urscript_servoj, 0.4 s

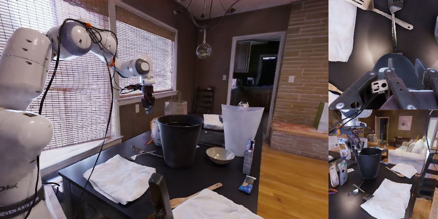R joints 31 23 -16 -89 0 110 86, 646 171 301, 0 -11 -99, 93 35 -4, 37. Camera 9 -600 524, 69 69 -20, 71 -71 1
servoj([0.5351, 0.4039, -0.2873, -1.5540, -0.0046, 1.9264, 1.4969])
rq_move(148)

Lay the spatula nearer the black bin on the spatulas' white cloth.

servoj([0.5706, 0.3931, -0.2765, -1.7231, -0.0286, 2.1109, 1.5577])
rq_move(147)
